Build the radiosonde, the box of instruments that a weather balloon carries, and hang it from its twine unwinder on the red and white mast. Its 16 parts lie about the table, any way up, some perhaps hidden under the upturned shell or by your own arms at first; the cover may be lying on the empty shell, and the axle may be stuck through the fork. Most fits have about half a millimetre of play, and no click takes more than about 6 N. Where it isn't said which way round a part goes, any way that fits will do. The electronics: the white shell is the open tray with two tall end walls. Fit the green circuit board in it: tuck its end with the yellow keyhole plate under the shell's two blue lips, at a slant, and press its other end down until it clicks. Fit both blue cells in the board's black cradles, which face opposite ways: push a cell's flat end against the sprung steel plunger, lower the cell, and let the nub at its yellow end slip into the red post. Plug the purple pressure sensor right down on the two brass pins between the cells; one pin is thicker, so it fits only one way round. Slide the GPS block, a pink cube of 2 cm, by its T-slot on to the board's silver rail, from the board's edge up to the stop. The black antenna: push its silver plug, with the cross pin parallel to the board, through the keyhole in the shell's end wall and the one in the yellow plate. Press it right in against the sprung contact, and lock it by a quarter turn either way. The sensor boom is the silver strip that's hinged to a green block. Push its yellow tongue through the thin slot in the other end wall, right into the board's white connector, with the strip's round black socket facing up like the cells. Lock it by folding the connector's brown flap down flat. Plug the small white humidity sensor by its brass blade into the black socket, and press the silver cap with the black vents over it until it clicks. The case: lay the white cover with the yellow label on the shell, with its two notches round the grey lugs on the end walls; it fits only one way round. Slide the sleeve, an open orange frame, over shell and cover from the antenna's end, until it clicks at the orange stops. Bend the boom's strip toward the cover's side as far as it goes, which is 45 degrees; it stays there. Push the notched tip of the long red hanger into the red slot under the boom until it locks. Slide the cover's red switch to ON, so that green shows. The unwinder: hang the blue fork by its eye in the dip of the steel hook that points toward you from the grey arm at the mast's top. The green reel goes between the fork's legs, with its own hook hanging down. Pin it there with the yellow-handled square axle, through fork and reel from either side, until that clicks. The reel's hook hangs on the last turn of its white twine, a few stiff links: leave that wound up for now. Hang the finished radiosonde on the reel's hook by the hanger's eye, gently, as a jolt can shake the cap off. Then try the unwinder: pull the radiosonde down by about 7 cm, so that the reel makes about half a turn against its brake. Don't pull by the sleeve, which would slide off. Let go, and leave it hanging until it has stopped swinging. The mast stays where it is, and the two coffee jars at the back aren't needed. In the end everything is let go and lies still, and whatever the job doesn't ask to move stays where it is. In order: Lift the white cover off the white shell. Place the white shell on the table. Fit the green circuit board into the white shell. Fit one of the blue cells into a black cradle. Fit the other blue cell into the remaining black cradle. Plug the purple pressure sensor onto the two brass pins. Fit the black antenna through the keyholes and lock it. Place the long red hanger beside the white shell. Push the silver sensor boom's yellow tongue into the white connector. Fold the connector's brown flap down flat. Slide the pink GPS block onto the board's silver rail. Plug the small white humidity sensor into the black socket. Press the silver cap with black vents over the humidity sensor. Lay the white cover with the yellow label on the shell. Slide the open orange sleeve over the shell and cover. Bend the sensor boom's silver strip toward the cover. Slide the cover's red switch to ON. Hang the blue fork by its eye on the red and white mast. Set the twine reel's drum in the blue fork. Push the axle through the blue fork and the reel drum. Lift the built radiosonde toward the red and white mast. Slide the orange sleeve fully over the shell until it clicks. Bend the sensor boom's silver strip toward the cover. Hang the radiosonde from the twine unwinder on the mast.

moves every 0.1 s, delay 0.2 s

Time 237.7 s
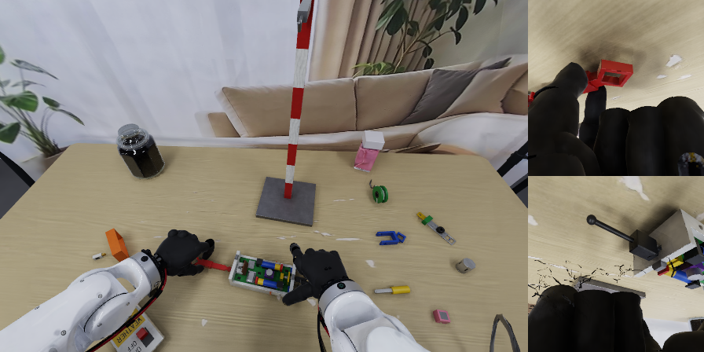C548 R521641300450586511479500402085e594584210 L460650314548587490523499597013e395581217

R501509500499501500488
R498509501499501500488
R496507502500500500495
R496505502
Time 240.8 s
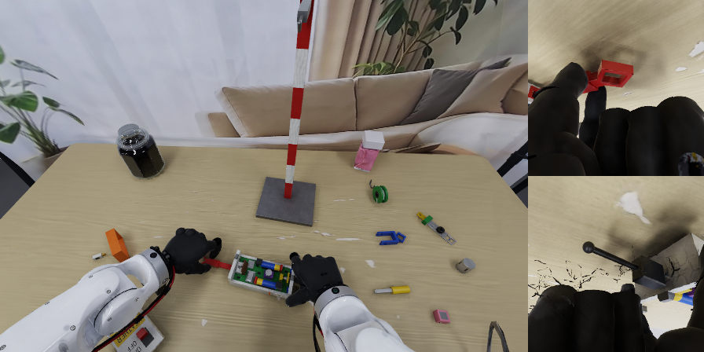C548 R520648300451587511478499403070e592586210 L465649315549586487524501597013e397583218

L506500497
L506500498
L507501497
L507501497
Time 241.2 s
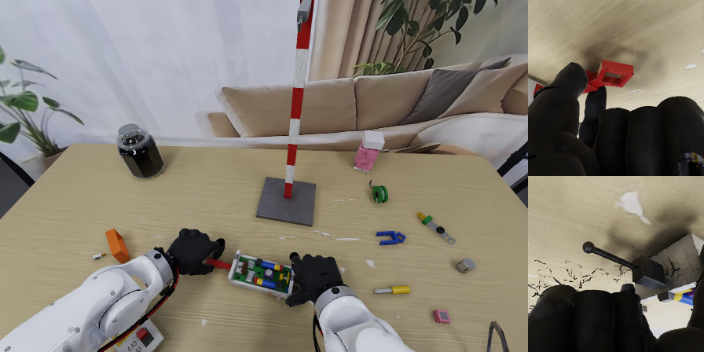C548 R520648300451587511478499403070e592586210 L467649314549586487524501597013e398583218

L505501498
L502500498
hold
hold
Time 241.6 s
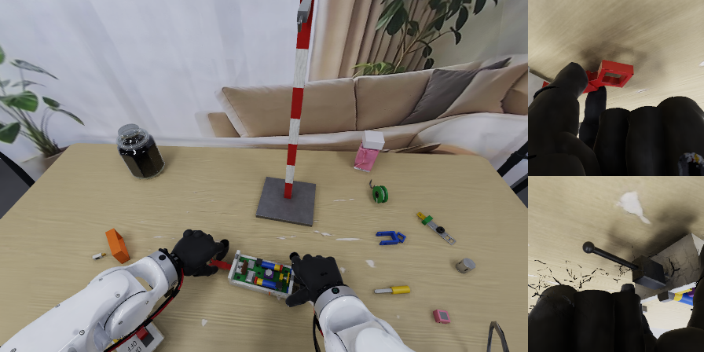C548 R520648300451587511478499403070e592586210 L469649314549586487524501597013e398584218

hold
L504500498
L507501498
L509501497
L510500497
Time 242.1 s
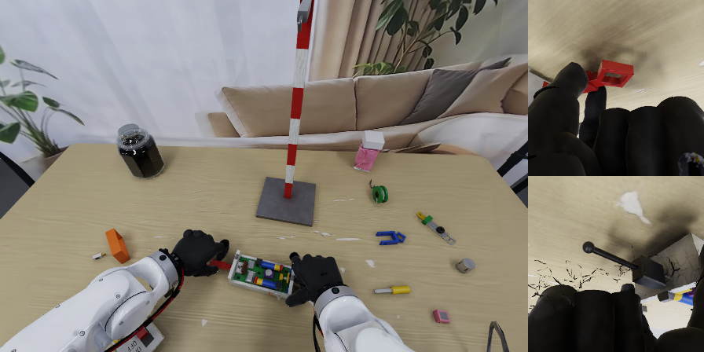C548 R520648300451587511478499403070e592586210 L469649313548587487524501597013e399584218

L508500497
L508500497
L510500496
L510500496
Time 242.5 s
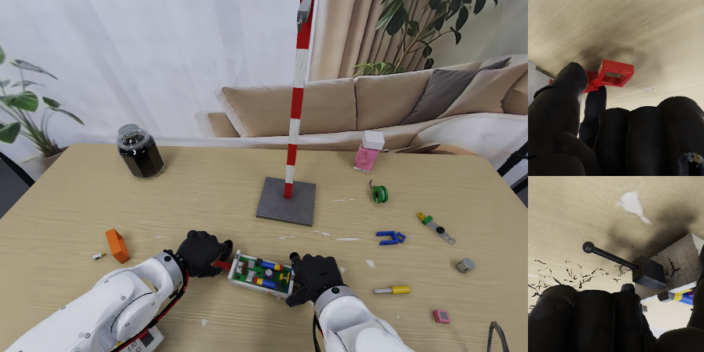C548 R521647300451587511478499403070e592586210 L472649313548587488523501597013e400585218

L509500496
L508499495
L508499495
L508500495
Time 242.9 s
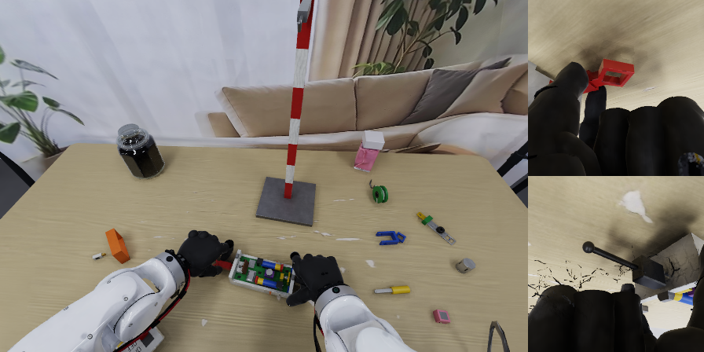C548 R521647301451587511477499403070e592586210 L472649313547587488522501597012e400585218

L508500495
L508499495
L508499496
L508500495
L504500496
L501500497
L499500498
L497500499
L495500500
L493500501
L494500502
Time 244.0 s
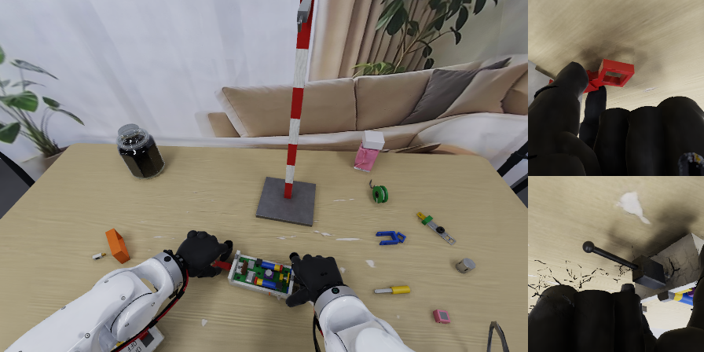C548 R520648300451587510478499402070e592586210 L471649313548587487524501597012e399584218

L495501502
L496501502
L496501501
L496500501
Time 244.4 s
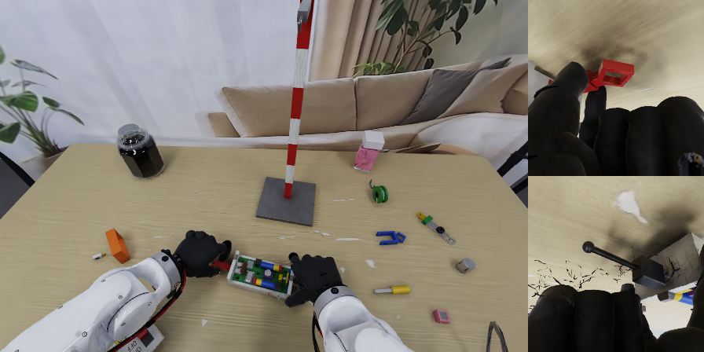C548 R520647300451586510478499402070e592586210 L471649313549586487525501597012e399584218

L496500501
L497501501
L497501501
L497501501
R503501500500500500522 L497501501
R505502500500500500522 L498501501
R508499499500501500518 L497501501
R507496496
R508482495
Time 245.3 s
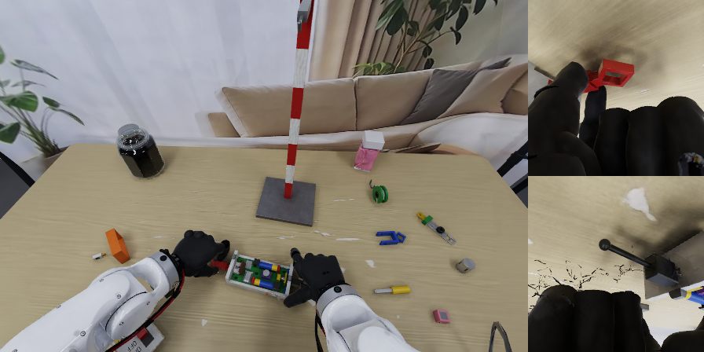C548 R522647301451586511477500403084e593585210 L470649313549586487524501597012e399584218

R511471494
R506479496
R500493497
R497502496
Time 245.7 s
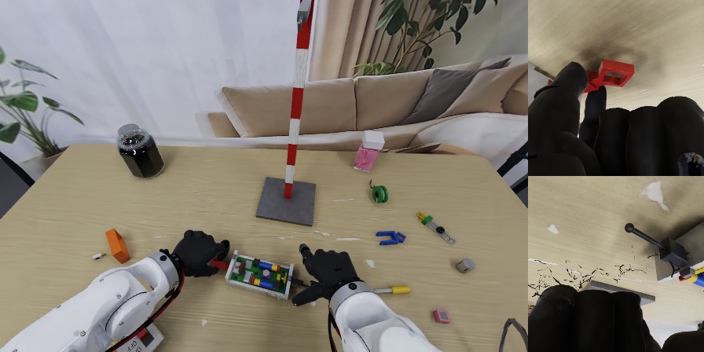C548 R526640300451586512477500403085e597582209 L470649313549586487524501597012e399584218

R497502496
R497502496
R497502496
R497502497
R498501498
hold
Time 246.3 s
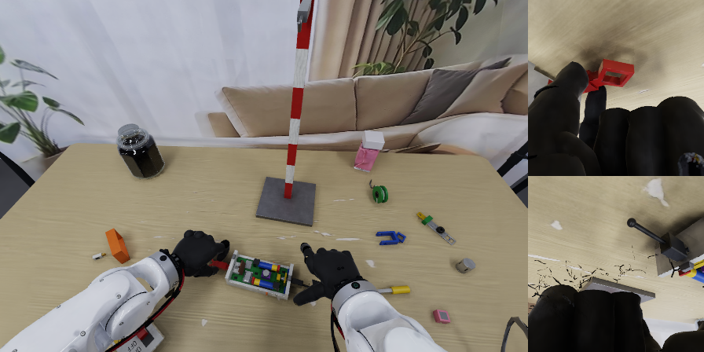C548 R526639300451586512477500403085e598581209 L470649313549586487524501597012e399584218

hold
hold
R510497510499502499460 L501500500500501500514
R521494520498505497460 L501500500500501500511
R528490530500507496477 L501500500500501500506
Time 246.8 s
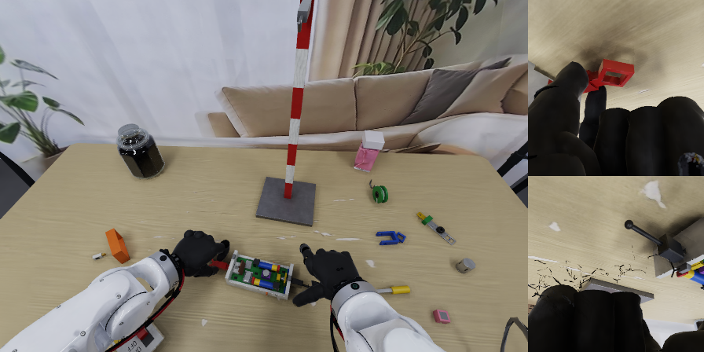C548 R526639299451586510477498403075e598581209 L470649313549586487524501597012e399584218

R529491529499508496500 L502499500
R530492528498508496500 L502499500
R530491528499507496500 L502499500
R531492527499508496500 L502499500
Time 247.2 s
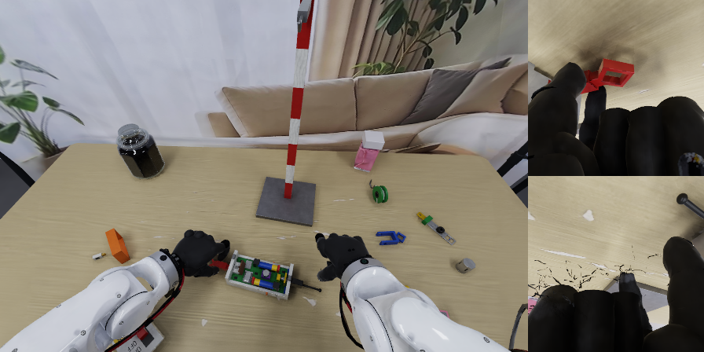C548 R536637308456589511468496405042e599580213 L470649313548587487525501597015e399584218

R532494526499508496500 L502499500
R532493526499508496500 L502499500
R533494525498508496500 L502499500500500500511
R533494525498509496500 L501500500500500500511
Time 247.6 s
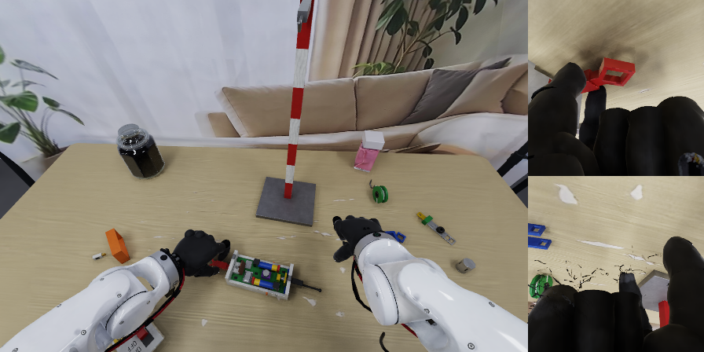C548 R547635317462592513459495409042e599580219 L470649313548587487525501597015e399584218

R533494524498509496500 L501500500500500500506
R533495523498509495500 L499500500
R534496522498509495500 L498500500
R533497521499509496500 L497500500
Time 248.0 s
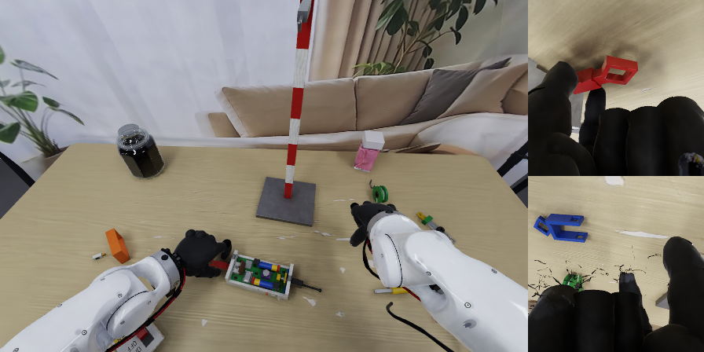C548 R560634326468594513448494415042e599578225 L470649313548586486525501597024e399584218

R534498520498509496500 L497500500
R536499519498509496500 L497499500
R535498519498509495500 L497499501
R535500516497509495500 L496496501
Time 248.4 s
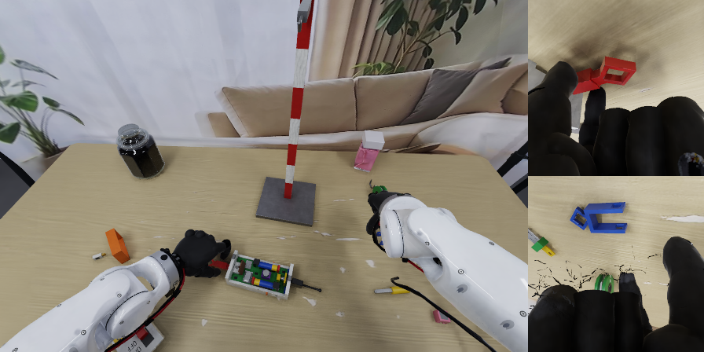C548 R573634333476596512438494422042e598577231 L470649313548587486525501597024e399584218

R535501515498509496500 L495493501
R536502514498510496500 L495491501
R536503513497510495500 L496491500
R536503512497510495500 L496492500
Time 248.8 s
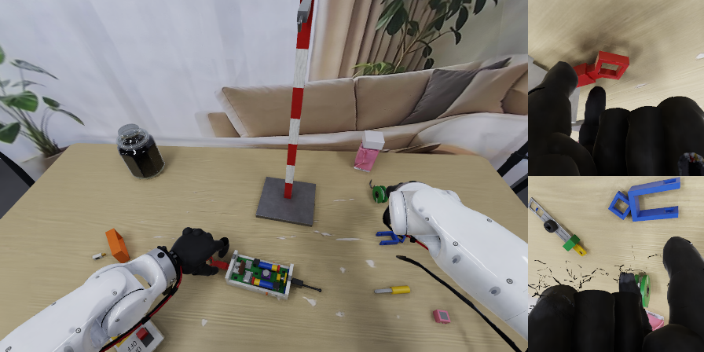C548 R587635339483598511429496430042e596576236 L469647314548587487525501597024e398583218

R533504509497509496500 L496493501
R522502506499506497500 L497496500
R518502504499504497500 L497496500
R518503504499504498500 L497496500
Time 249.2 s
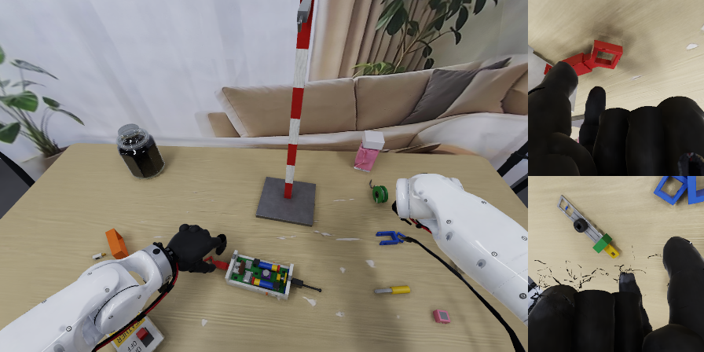C548 R599636342490599509420497440042e594575242 L468644314548587487525501597024e396582218

R518503504499505498500 L497496500
R515502503499504498500 L497496499
R512501503500503498500 L498497499
R510500503 L498498500
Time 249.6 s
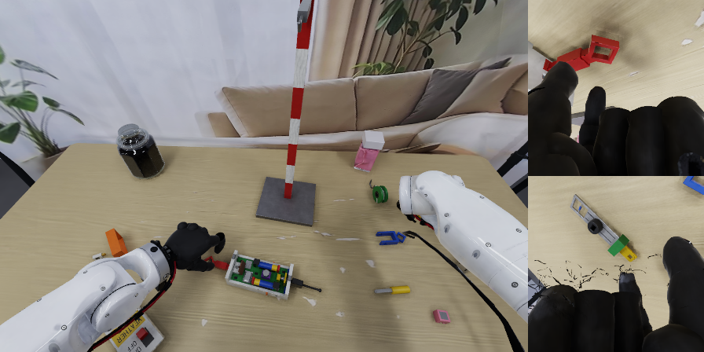C548 R606638343493600507417498444042e592574245 L467642314548587487525501597024e395581218

R508500503500502499500 L498499500
R508500503500502499500 L498498500
R508500503500502499500 L498498500
R508500502500502499500 L498498500
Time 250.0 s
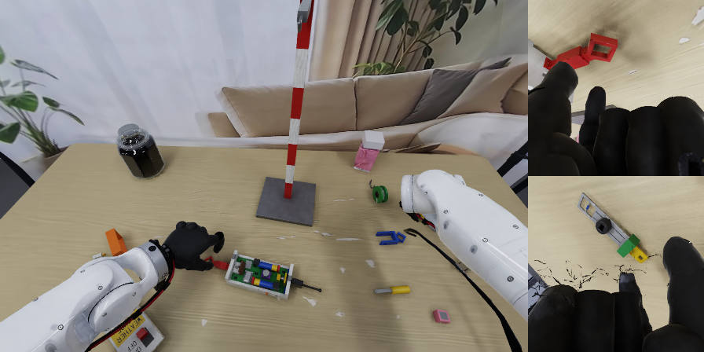C548 R609639343495600506415499447042e591574246 L467642314548587487525501597024e395581218

R505498502 L498499500
R502498502
R501498502
R501498502
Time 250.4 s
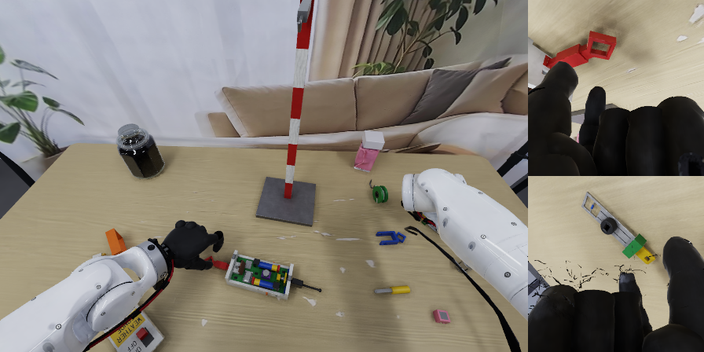C548 R611640343496600506414499449042e591574247 L466641315548587487525501597024e395581218

R502498502
R502498502
R501498502
hold
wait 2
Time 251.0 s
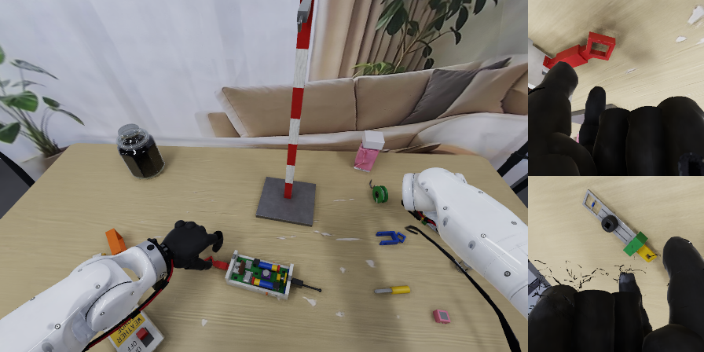C548 R611639344496600506414500449042e591573247 L466641314548587486525501597024e394581218

hold
R506508499
R511514499499500499500
R513517497
R509513498
R507510499
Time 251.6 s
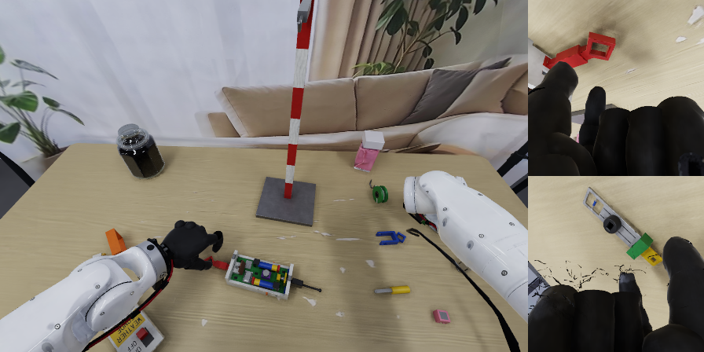C548 R614643344497600506414501448042e589574248 L466641314548587486525501597024e394581218

R505508500499499500500
R504507499
R504506499
R504507499
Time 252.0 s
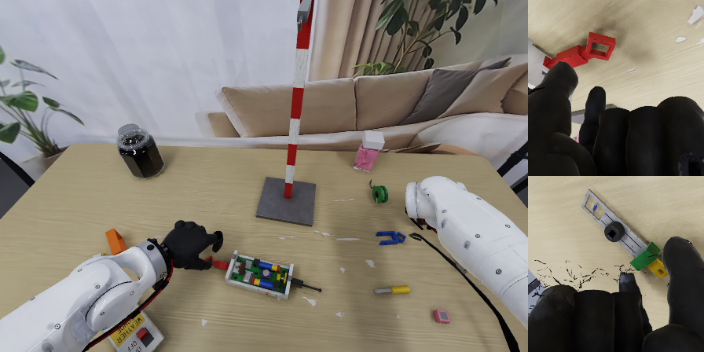C548 R617646344497600505415500448042e588574249 L466641314548587486525501597024e394581218

R504507500
R504506500
R502503500
hold
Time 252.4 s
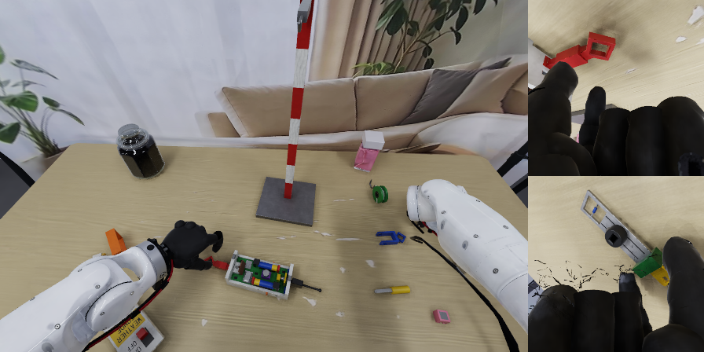C548 R619649344498600505415500447042e587575250 L466641314548587486525501597024e394581218

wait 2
R500501500
R500502500
R500503500
R499503500
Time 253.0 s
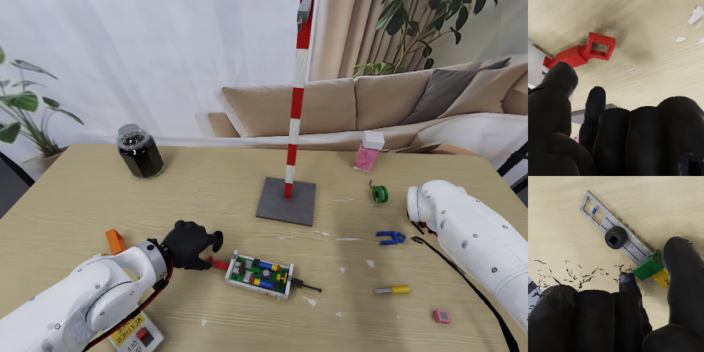C548 R619650344497600504415500448041e587575250 L466641314548587486525501597024e394581218

R500503500
R500503500
R500502500
hold
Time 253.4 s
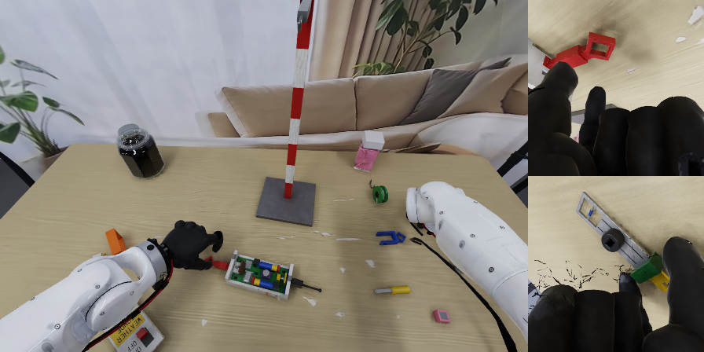C548 R619651344497600504415500448041e586575250 L466641314548587486525501597024e394581218

hold
R500500500
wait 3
R499501502500500500490
R498503503500500500490
R498502502500500500467
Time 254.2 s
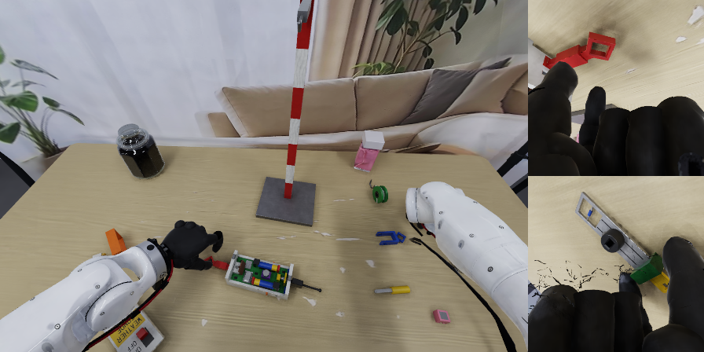C548 R619651344497600505415500448038e585575251 L466641314548587486525501597024e394581218

R500501501500500500472
R500500500500500500479
R500500499500500500479
R500500499500500500479
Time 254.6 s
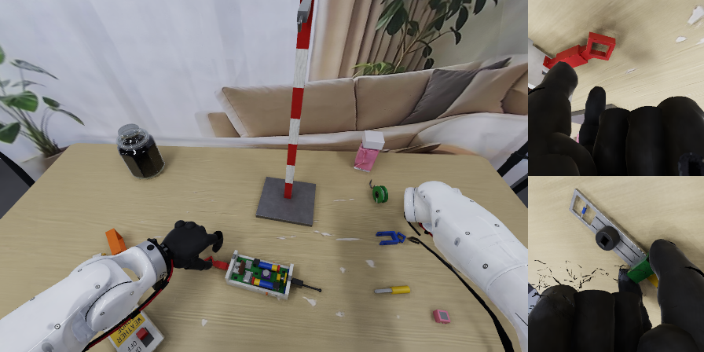C548 R618652345497600505415500448027e584575252 L466641314548587486525501597024e394581218

R501501498
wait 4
Re489509498
Re476517496
R496503499500502503490e468519498
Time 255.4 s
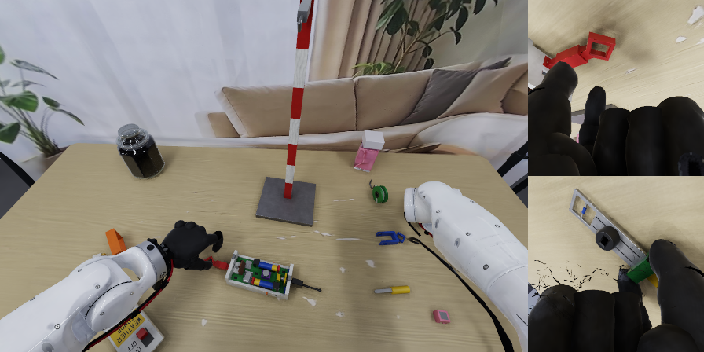C548 R619651345498600505415501447027e583575251 L466641314548587486525501597024e394581218

R497504498500502503490e468515500
R493510494499501504490
R487516492497499505490
R488513493496498502490
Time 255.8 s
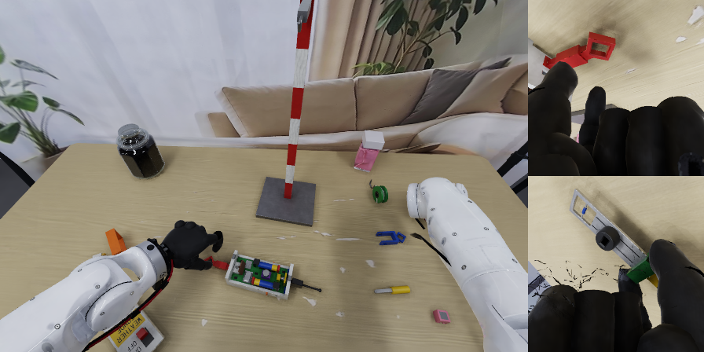C548 R621648346500600508414504449027e576580251 L466641314548587486525501597024e394581218

R492508496497499501490
R496506496
R501503497
R501501498
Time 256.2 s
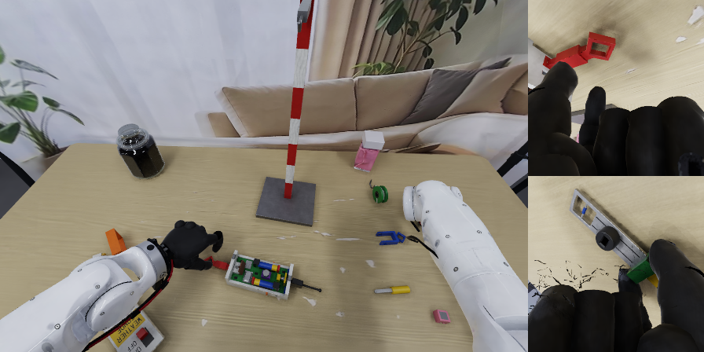C548 R618651345497600505415500448027e573581251 L466641314548587486525501597024e394581218

hold
hold
hold
R500485500
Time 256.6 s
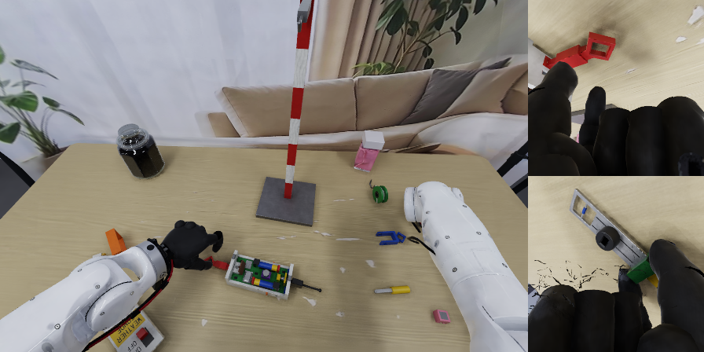C548 R618652344497600504415500448027e573581251 L466641314548587486525501597024e394581218

R500471500
R494465499504493496490
R486469494506487493490
R479482488505483492490
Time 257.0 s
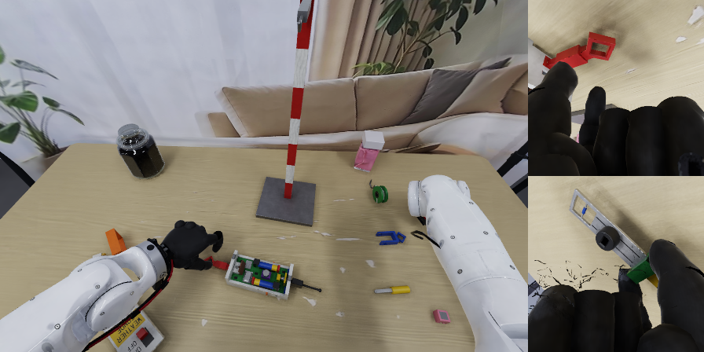C548 R618645344497600505415500447027e574583247 L466641314548587486525501597024e394581218

R478488488505482492490
R478492487505482492490
R478493487506482492490
R478493487506482492490
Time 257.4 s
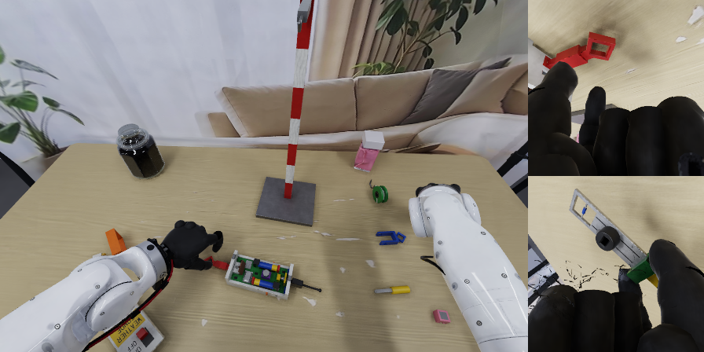C548 R610638340505599512430512430027e578589232 L466641314548587486525501597024e394581218

R478494487505482493490
R477495487504482493490
R477495487504482493490
R476495486505481493490
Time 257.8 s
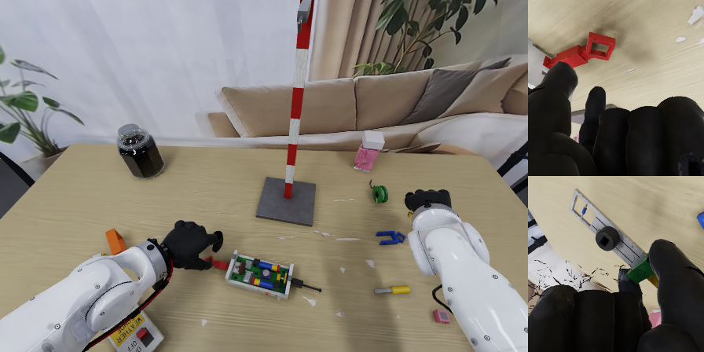C548 R601635335511597522452525416027e583590217 L466641314548587486525501597024e394581218

R477495486505481493490
R477497486504481494490
R477497487503481494490
R477497486503481494490
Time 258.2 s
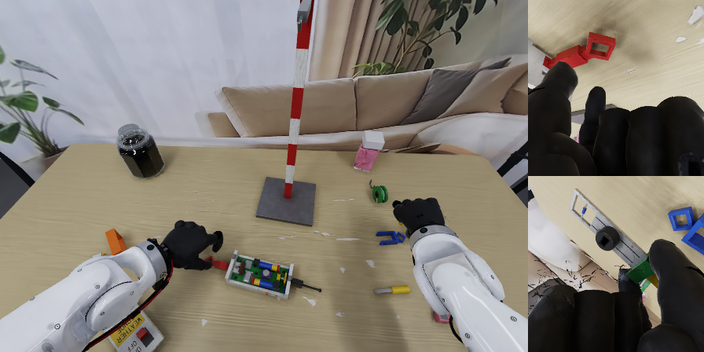C548 R592633331513594532478534409027e589588206 L466641314548587486525501597024e394581218

R477497486504481495490
R477497486503481495490
R477498486503481494490
R476497486503481495490
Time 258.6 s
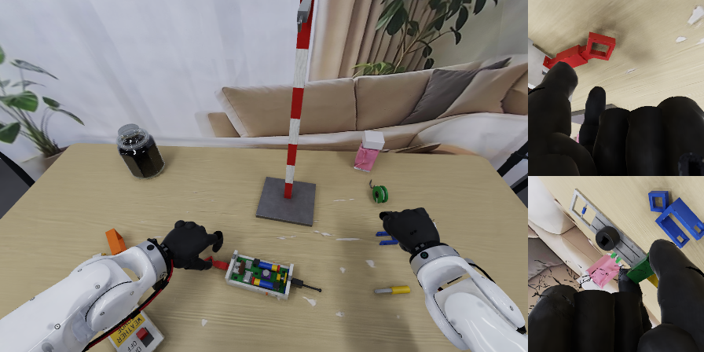C548 R583631326511591540505540409026e595582199 L466641314548587486525501597024e394581218

R476499485502481495490
R476498486502481495490
R475499486502481495490
R475499486501481495490
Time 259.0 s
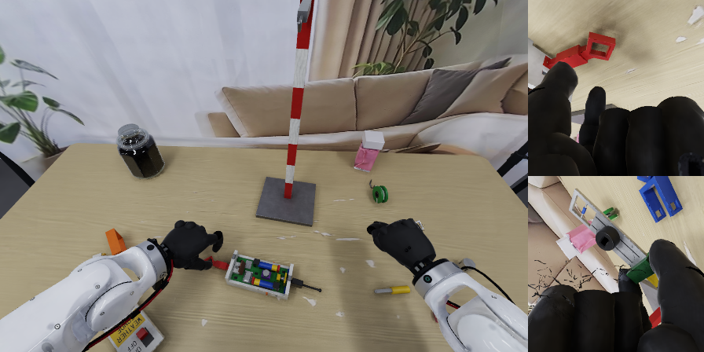C548 R573630320505588546532542415026e601576196 L466641314548587486525501597024e394581218

R475499486501480496490
R475499486501480496490
R476500486500481495490
R475499487500481495490
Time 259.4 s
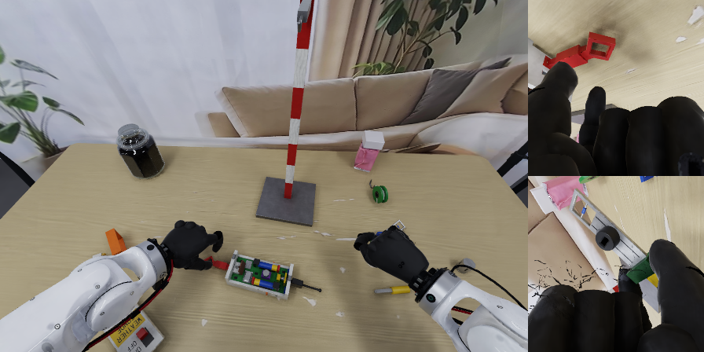C548 R563629315498587549557541429026e606571197 L466641314548587486525501597024e394581218

R474498487500480496490
R474499487500480496490
R475499487500481496490
R474500487499481495490
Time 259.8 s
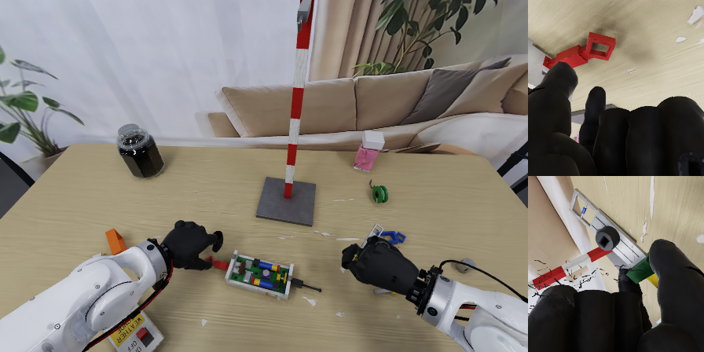C548 R553629309490588547577537447026e610567201 L466641314548587486525501597024e394581218

R473501487499481495490
R472500487499481496490
R473500486498481496490
R473501487497481495490
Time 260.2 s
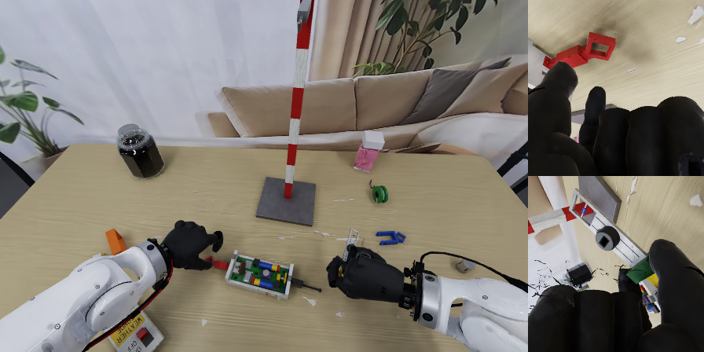C548 R542630303484589542590531470026e611566206 L466641314548587486525501597024e394581218

R472502487497481494490
R470502487497481495490
R469502486497482495490
R469503486496482494490
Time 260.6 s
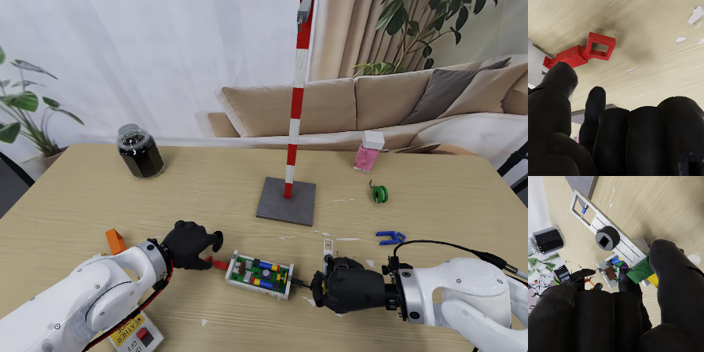C548 R531631297481593532597522495026e610568213 L466641314548587486525501597024e394581218

R467503485495482494490
R467503485495482494490
R467504484495483494490
R479503491497490497490
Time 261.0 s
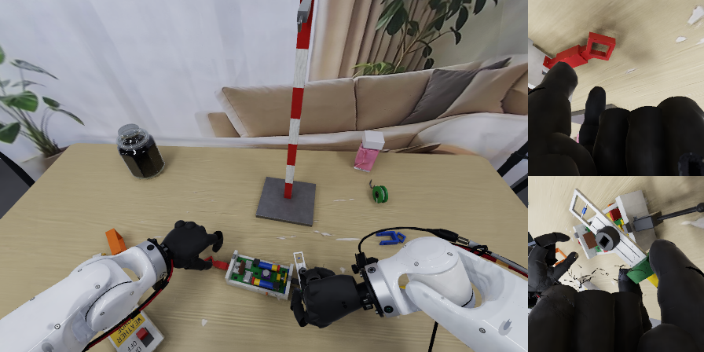C548 R519633290482596521597514518026e606572223 L466641314548587486525501597024e394581218

R479503491497490496490
R475507487495487493490
R475503489496489496490
R477505489496490496490
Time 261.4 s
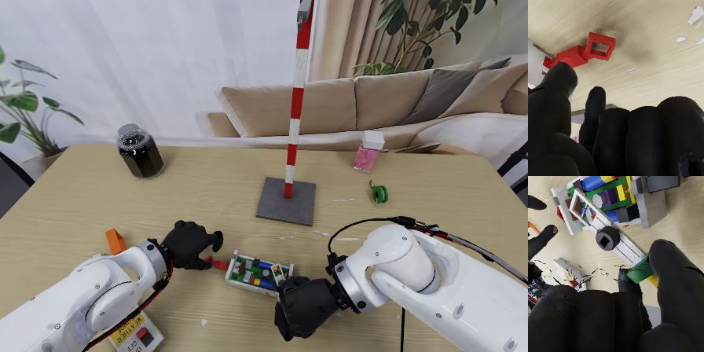C548 R509635285487598512594508535026e600575232 L466641314548587486525501597024e394581218

R474508486495488493490
R474506487496489495490
R476507489496491494490
R476511487495491493490
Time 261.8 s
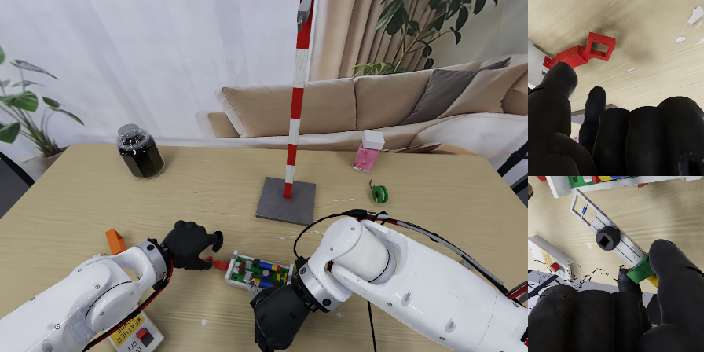C548 R500638280492600505588505547026e592577240 L466641314548587486525501597024e394581218

R472509486495490494490
R485506492497494496490e483495520
R492509497499497498490e490494514
R497516499500497497490
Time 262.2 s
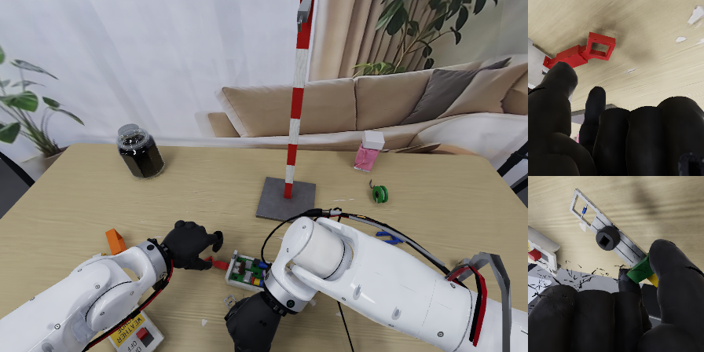C548 R489641274501600497581501558026e581579249 L466641314548587486525501597024e394581218

R496515497499497498490
R496511498499498499490
R497510499499499499490
R498506499
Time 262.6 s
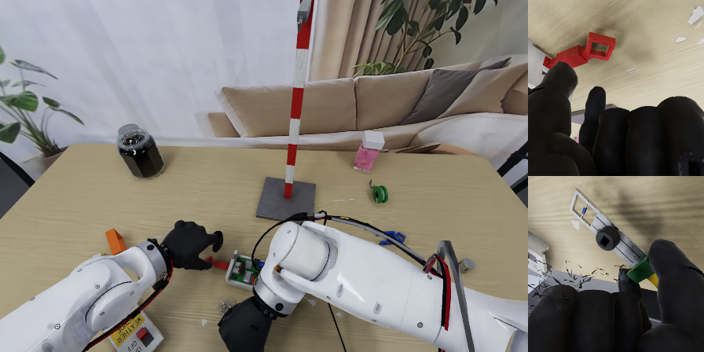C548 R486646273503600496579500561026e577578253 L466641314548587486525501597024e394581218

R500505500
R500506500e499496506
R500508499e498496506
R502509501
